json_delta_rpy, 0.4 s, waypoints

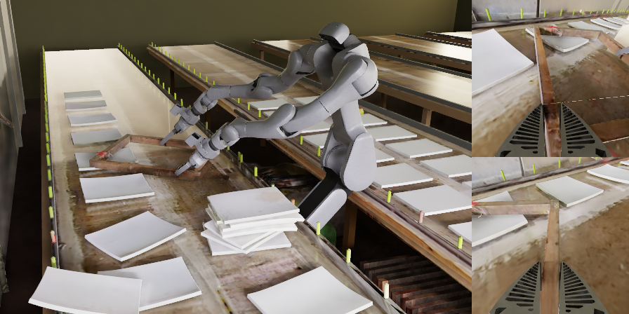R 504 -813 38, 62 -35 -70, -53 -85 -4, 35. L 524 -380 39, 48 -60 -64, -68 -71 15, 30. Camera 998 1694 875, -32 -88 -34, -94 34 0

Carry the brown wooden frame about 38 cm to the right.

{"right": {"position": {"x": -0.9, "y": -0.7, "z": -1.4}, "rotation": {"roll": 0.0, "pitch": 0.4, "yaw": 0.0}, "grip": 0.55}, "left": {"position": {"x": 0.4, "y": -0.5, "z": 1.0}, "grip": 0.38}}
